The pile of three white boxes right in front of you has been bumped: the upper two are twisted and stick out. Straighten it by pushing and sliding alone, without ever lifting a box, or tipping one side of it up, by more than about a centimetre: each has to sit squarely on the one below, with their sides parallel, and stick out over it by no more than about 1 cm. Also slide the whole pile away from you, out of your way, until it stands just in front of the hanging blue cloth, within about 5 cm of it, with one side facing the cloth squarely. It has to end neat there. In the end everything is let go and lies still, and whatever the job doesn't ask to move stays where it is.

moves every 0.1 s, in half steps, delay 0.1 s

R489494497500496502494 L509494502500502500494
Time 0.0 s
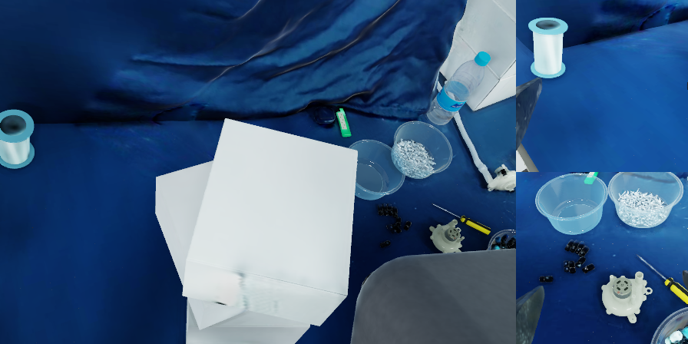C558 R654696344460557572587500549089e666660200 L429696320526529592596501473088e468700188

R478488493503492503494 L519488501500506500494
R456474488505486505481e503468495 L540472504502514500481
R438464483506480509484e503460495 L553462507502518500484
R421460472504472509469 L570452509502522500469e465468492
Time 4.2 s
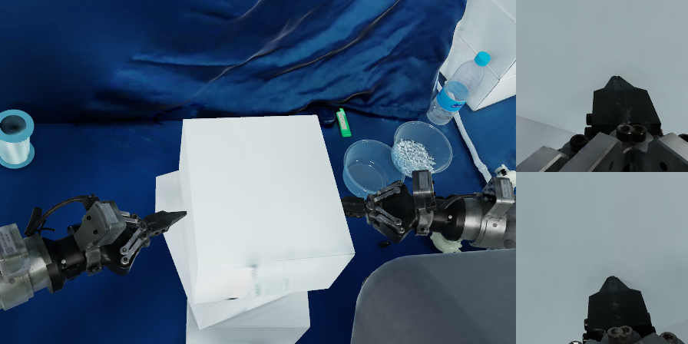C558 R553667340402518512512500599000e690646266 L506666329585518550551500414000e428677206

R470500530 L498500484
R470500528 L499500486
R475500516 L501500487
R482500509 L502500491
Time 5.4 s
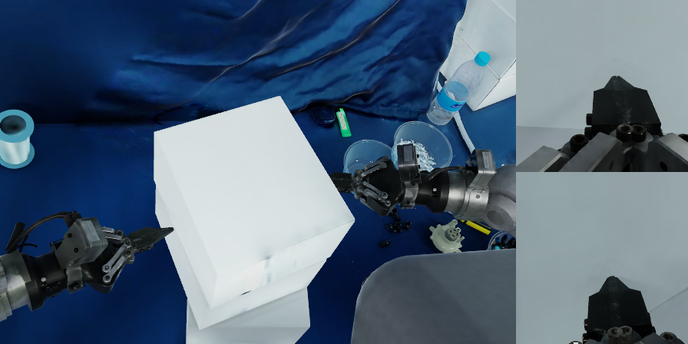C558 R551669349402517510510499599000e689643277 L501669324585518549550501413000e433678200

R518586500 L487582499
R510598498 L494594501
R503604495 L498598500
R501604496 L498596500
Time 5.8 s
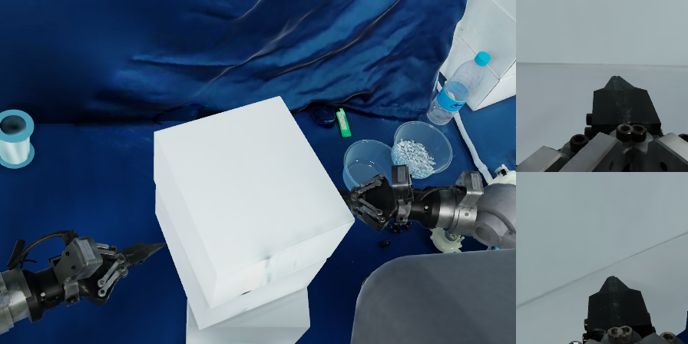C558 R553686348402517511510498599000e689644279 L499686324585518549550502413000e434678198

R501582498 L498576500
R501560498 L498554500
R500530498 L498526500
R500514498 L499508502
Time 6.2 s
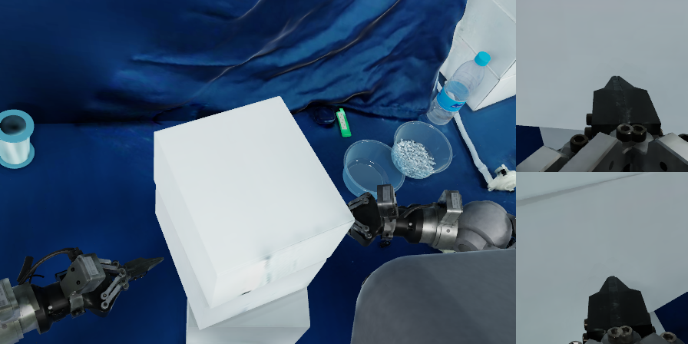C558 R554697348402517510511500599000e687644284 L499697324585518549550500413000e435678198

L499502502
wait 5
R488500501 L512500507
R473500500 L526500512
R470500495 L532498511
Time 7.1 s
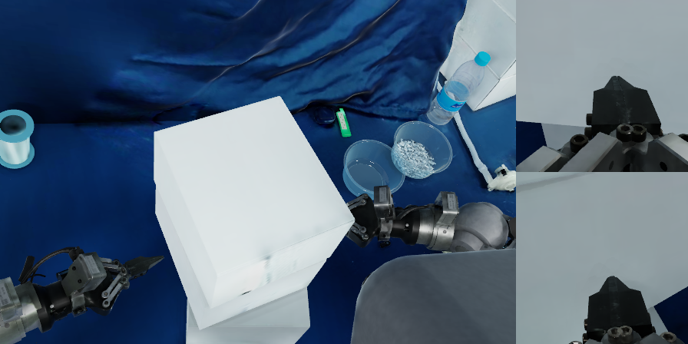C558 R552698349402517511511500599000e687644286 L501698326585518550551500414000e434678199

R473498490 L529496507
R481498490 L522498505
R485498491 L517498502
R494498493 L511496501
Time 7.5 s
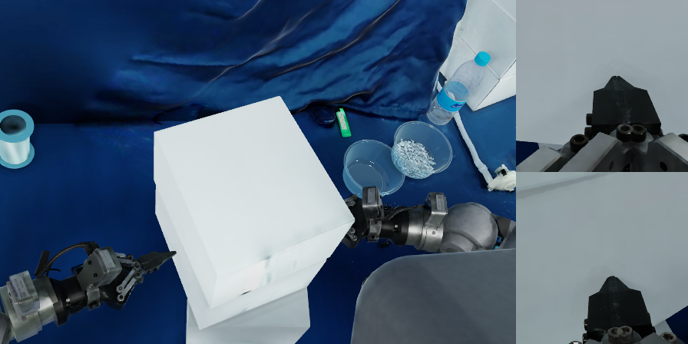C558 R548698348402517511511500599000e686644288 L504698328585518550551500414000e432678201

R497494488 L508494500
R507492478 L510494500
R513492468 L513492501
R519492460 L517494502
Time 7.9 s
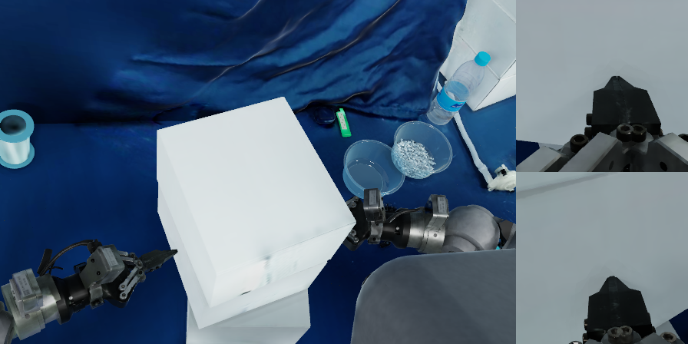C558 R550698346402518512512500599000e687644285 L505697328585518550551500414000e431678202

R522494457 L519496503
R521496453 L522496505
R521496453 L522496505
R519496454 L523498502
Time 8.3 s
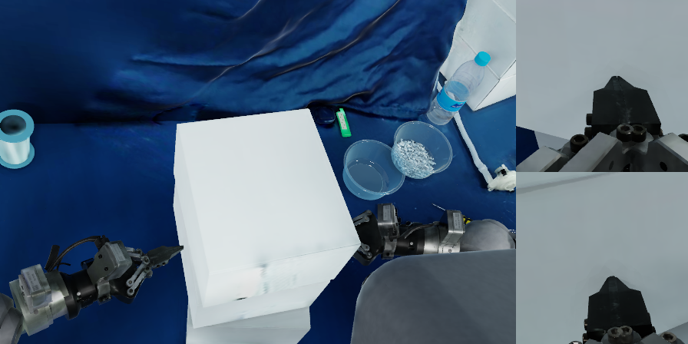C558 R555697338402518511511500599000e689644275 L508697330585518550551500414000e430678204

R518496456 L523498502
R512496466 L521496501
R506496474 L516496498
R504500484 L509500496
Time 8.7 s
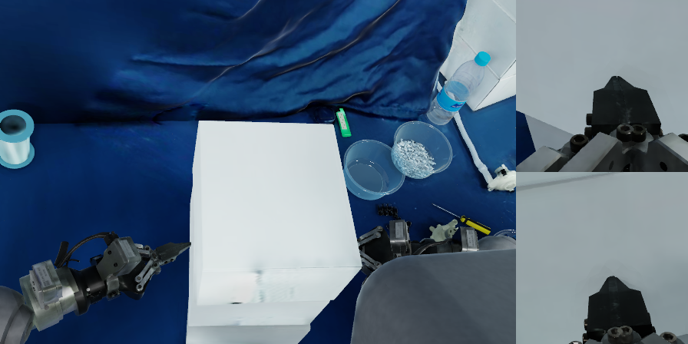C558 R558697333402518511511500599000e691645267 L510697332585518550551500414000e429678205

R502504491 L505504495
R509504494 L495504495
R516502496 L487502497
R522504499 L481504497
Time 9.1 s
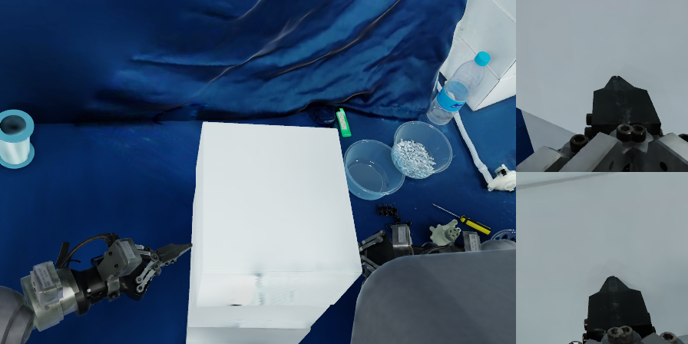C558 R559698331402517510510500599000e691645264 L510697331585518549550500413000e429678205

R525508502 L474508496
R525538502500504494500 L473538492497494505500
R523566500499506488500 L475566490494492510500
R514588499497504488500 L487588491492492510500
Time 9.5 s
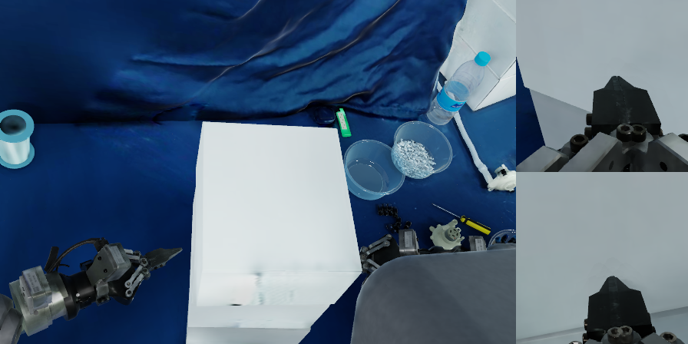C558 R564705331403521512512499599000e691645264 L505704330583522551552501415000e430678203

R504598499497504488500 L494600493492492508500
R501584496496502491500 L500580492493494504500
R500558494495500495500 L500558494494496501500e509514496
R501530498 L501526498e508512498
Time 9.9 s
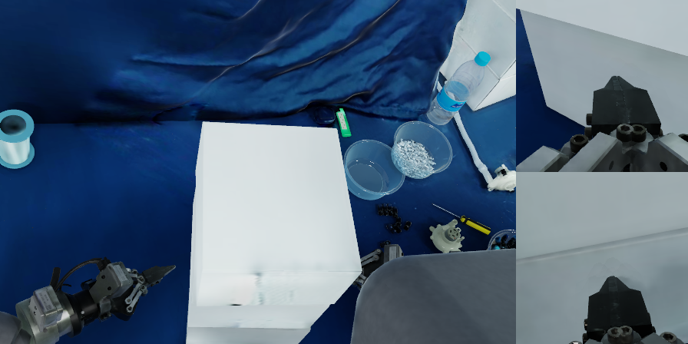C558 R564720331405527514514500599000e690645270 L504720329580528553555500417000e432678202

R500510498 L500506500
hold
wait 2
R496480501500500502500 L502480501501500498500
R492460502501500506500 L505460503503500495500
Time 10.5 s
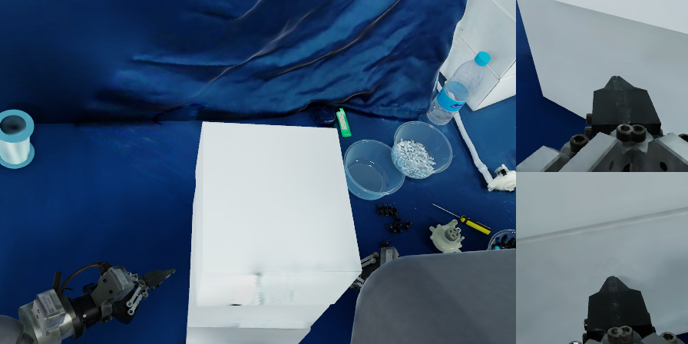C558 R564721331405528513514501599000e690645271 L504720329580527554556500417000e433679201

R488434503504500509500 L511436503505500495500
R487422505504500509500 L515426502506500492500
R485414506504500509500 L517418502506502492500
R485412506504500509500 L515420502506500492500
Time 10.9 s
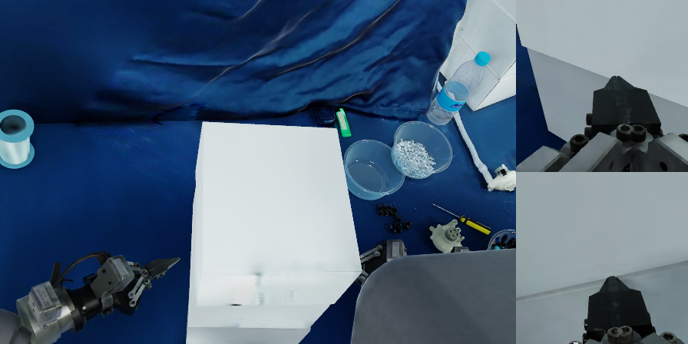C558 R562708331403522513514501599000e691645266 L506706330581521555556499417000e433679200

R482432502504500507500 L517440502505500497500
R480454503503500505500 L520462499503500497500
R482478500 L520482499
R484490500 L518492500
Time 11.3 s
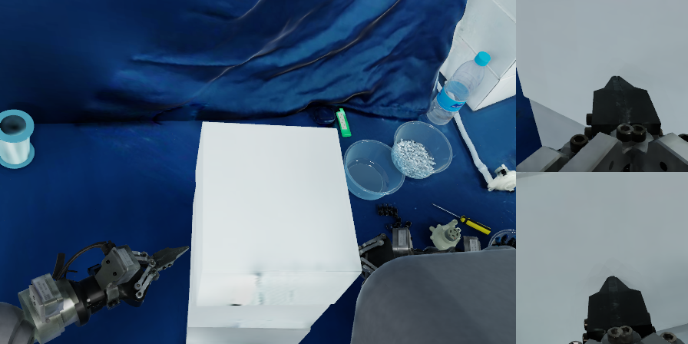C558 R558698332403518514514500599000e691645263 L509698330581517556556500417000e434680200

R489494499 L512498499
R493494498 L509498496
R497492497 L509494496
R497490497 L509492496
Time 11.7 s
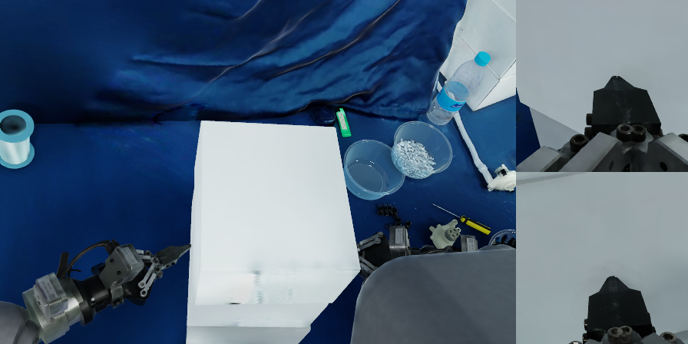C558 R558699332403518514515500599000e691645264 L510698331581518556557500418000e434680200

R502490493 L512492497
R505490488 L514492499
R506492490 L516494498
R504492493 L516496498
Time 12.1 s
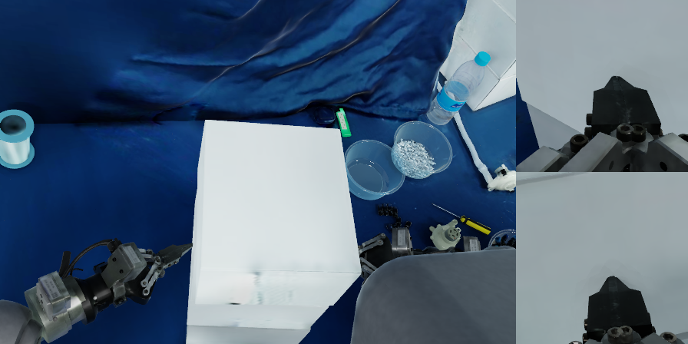C558 R559698331403518514514500599000e691645262 L511697331581518556557500418000e434680200

R503496495 L510500498
R503500497 L505504495
R510500498 L497502495
R516500498 L489502497
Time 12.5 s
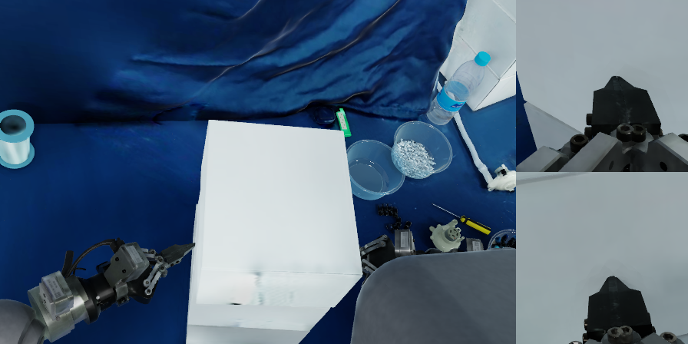C558 R560698330403518514514500599000e691645260 L512697331581517555556500417000e433680201

R522504499 L481504497
R527508501 L474510496499500502500
R525538500499502494500 L474540494495500505500
R523566500499502488500 L474568494494500510500
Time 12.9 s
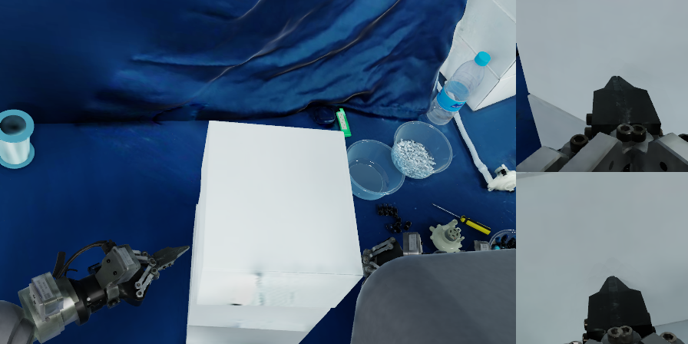C558 R564701330403519514514499599000e691645260 L508700330581519555556501417000e433680200

R514588497497500488500 L486592493492500508500
R505600497498500490500 L494602493492500508500e500510508
R501584496496500491500 L499582496493500506500e502514508
R500560494494500493500 L500554500
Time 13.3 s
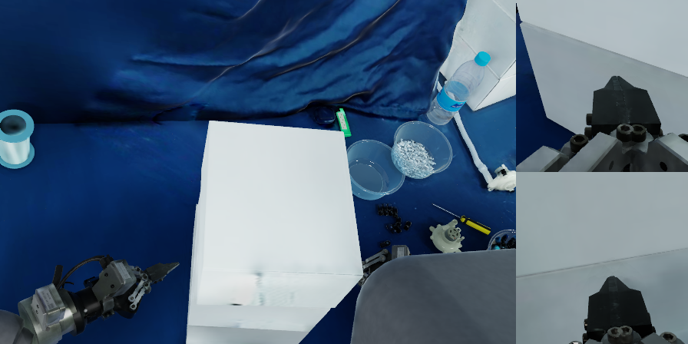C558 R566718330405527514515499599000e691644266 L506718329580527554556501417000e433680201

R500528498 L500526500
R501512498 L500510500
hold
hold
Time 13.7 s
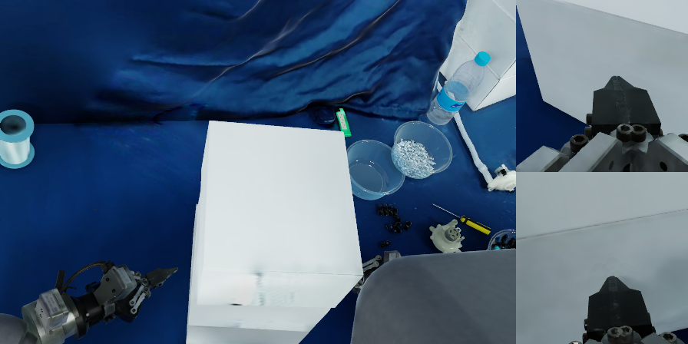C558 R566721330405528514515500599000e690645270 L506721329580527554556500417000e433682202

hold
R485500500 L514500505
R473500500 L530500511
R468500498 L534498506
R470500497 L533496500
R477500498 L524498498
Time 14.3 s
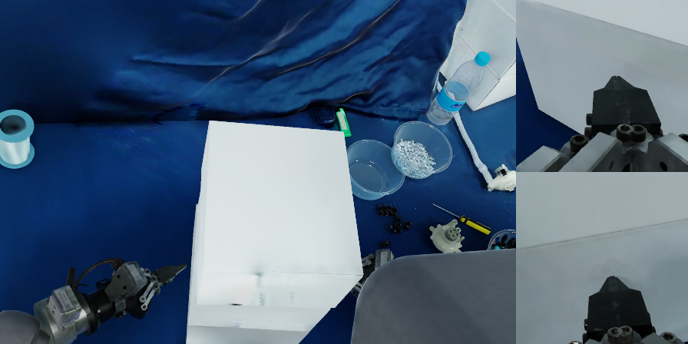C558 R561722331405528515515500599000e690645274 L510722331580527554556500417000e433683204

R483498496 L520498499
R489498499 L511496501
R492496502 L510496500498502500500
R492496516 L505494511
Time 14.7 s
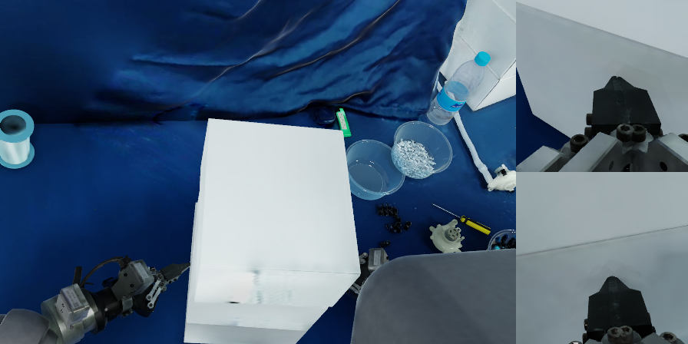C558 R559722331405528515515500599000e689645277 L511722332579528555557500418000e432684205

R489496532500500502500 L503494522500500500500
R486494553502504501500 L499492537500498498500
R483492566 L498492548
R481490579502504500500e480492567 L495492561502498500500
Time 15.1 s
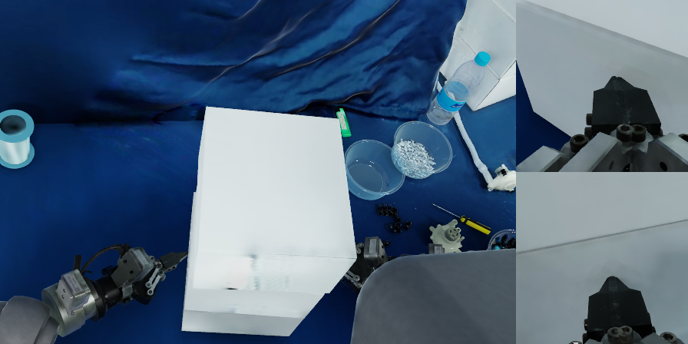C558 R558722340405528517518501598000e687645285 L510721340578528556559500419000e430687211

R479490590504506499500e475490572 L492494568502496500500e495536555
R477492590504506499500 L493496570501496498500
R475492589502504501500 L491494572501496498500
R475490591502504501500 L490496575500496498500
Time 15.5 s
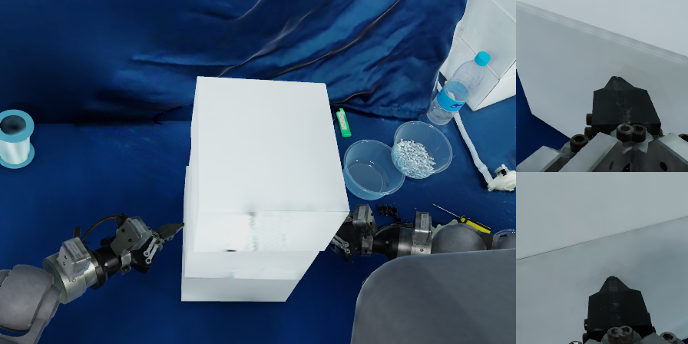C558 R554722358407528522523501597000e682644297 L507721355575528559562500422000e429693222

R476490593502506501500 L490494575500496498500
R475490589502506501500 L490494575502496500500
R475492589502506501500 L490494575502496500500
R475492591502504501500 L490494575501494498500e519540561
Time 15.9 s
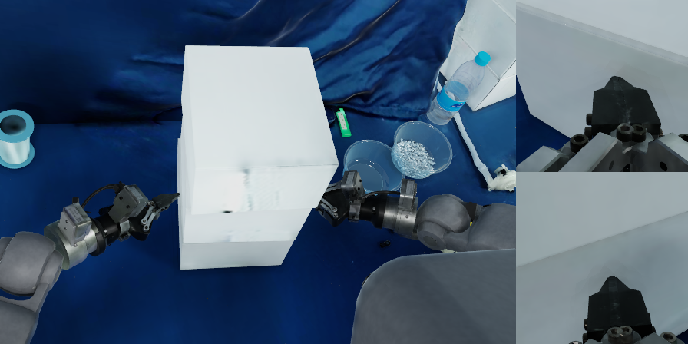C558 R551722376408528527529501596000e676645309 L503721370573529562565500424000e431700235

R473492591502504500500 L490494575e521538561
R474492587502506500500 L493494570501496498500
R475492581502506501500 L492494568500494500500
R479492565 L495496555
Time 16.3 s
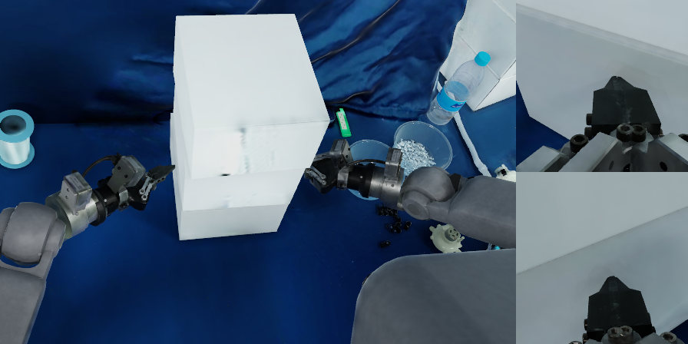C558 R548722394410528532533501594000e669646318 L500721385570529566569500427000e434705245

R481492554502502501500 L497494546501498498500
R484492537 L500496531
R487492524 L503496520
R492494510 L502498508
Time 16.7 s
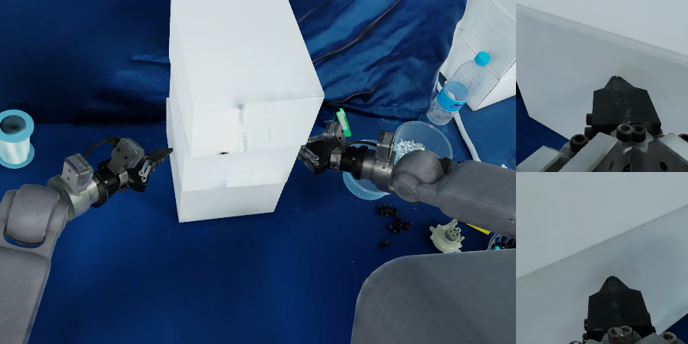C558 R546722402410528533535500594000e665647322 L499721392569528567570500428000e435707252

R497498503 L500502500
R504498501 L493502496
R513498503e500488500 L486500493
R521494503e505484495 L479496489
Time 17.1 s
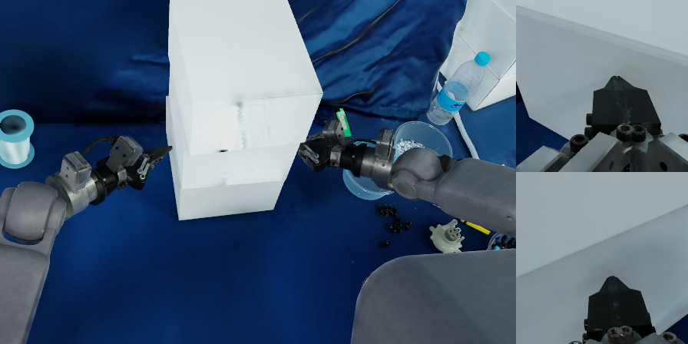C558 R547722403409527533534500594000e664647323 L498721392570527566569500428000e435707252

R525492502 L474496488
R543470498502502501514 L463478476500498500514
R558456492500502502508 L456462464502500500508
R565432480501502506523 L452436450505500497523
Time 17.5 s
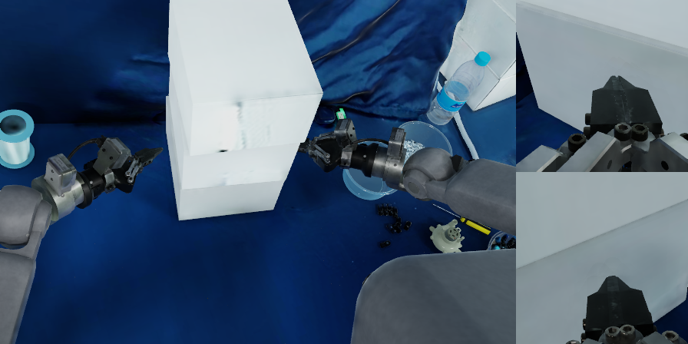C558 R554718401409527533534500594008e669644317 L491717387570527567569500428007e432703247

R565412471504500509517 L457420443507500494517e485476440
R565404465505500511533 L462412437507500494533e490476436
R568400467505502511524 L462408437509500494524
R565398465505502511535 L461408435509500494535
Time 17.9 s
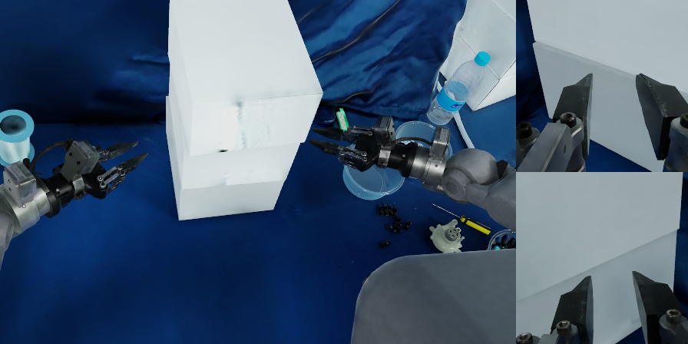C558 R567702395408520533534501594040e679641303 L483699376571519568569499428040e429698236

R565396465507500511525 L461410435507500494524
R562398468507500511534 L464412437507500494533
R561400470507502511523 L465414441507500496522
R544422479506502509521 L475438457505500497521
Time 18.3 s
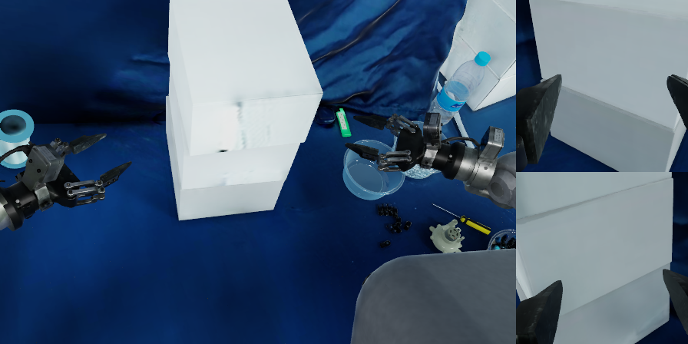C558 R580684387407514534534501594078e686641287 L475682363572513568569499428077e429694226

R530444486503502505511 L483458471503500497511
R513472493503500503506 L492482484501500498506
R503484497 L499494494
R500494498 L503502497
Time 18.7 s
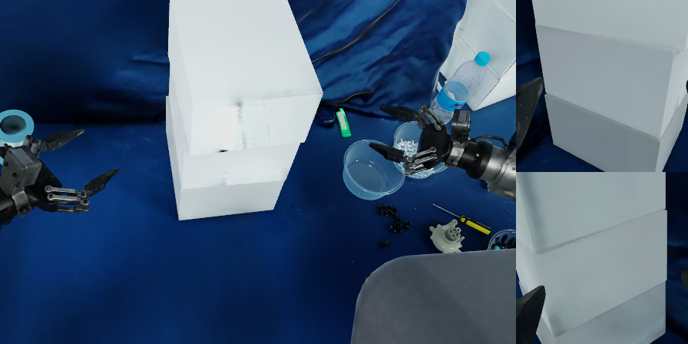C558 R584677386407510534535500594088e689642279 L473676360572510569569500428087e430694223

R500496500
R500496500
R500496500
R500496500
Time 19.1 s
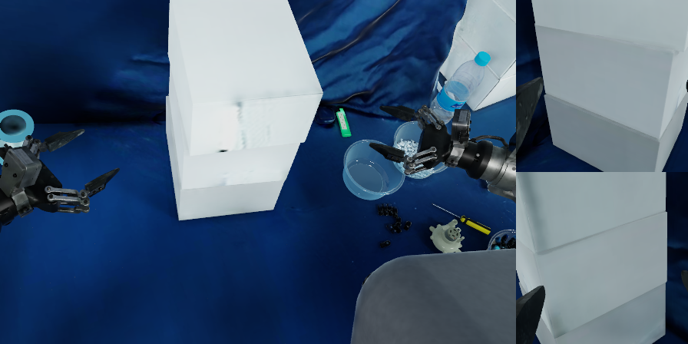C558 R584677386407510534535500594088e689642279 L473676360572510569569500428087e430694223

R500496500
hold
hold
hold
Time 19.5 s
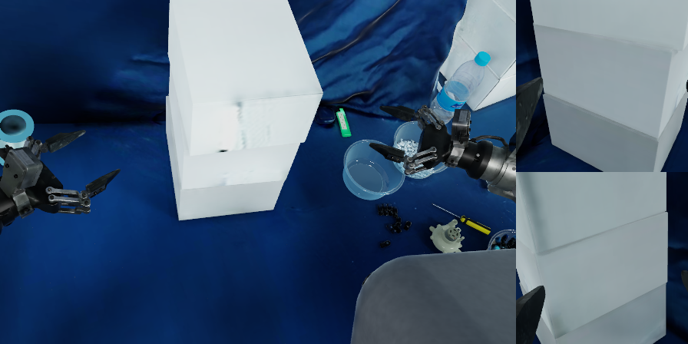C558 R584677385407510534535500594088e689642279 L473676360572510569569500428087e430694222

hold
hold
hold
hold
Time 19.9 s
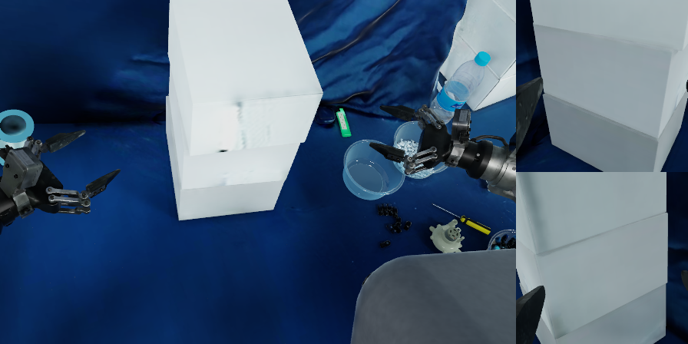C558 R584677385407510534534500594088e689642279 L473676360572510569569500428087e430694222

done
